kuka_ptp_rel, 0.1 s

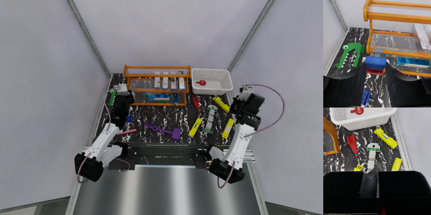R joints -28 55 69 -50 -14 -10, 252 -398 294, 80 -16 -58, -19 -98 -1, 0. L joints -18 54 42 3 -23 -5, 343 264 275, 98 10 -15, 11 -99 2, 40. Camera -152 17 975, 49 2 -87, 3 -100 -1

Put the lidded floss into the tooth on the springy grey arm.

L: PTP_REL {A1 0.04, A2 0.14, A3 -0.69, A4 0.76, A5 0.14, A6 0.00}
L: GRIP(0.0)
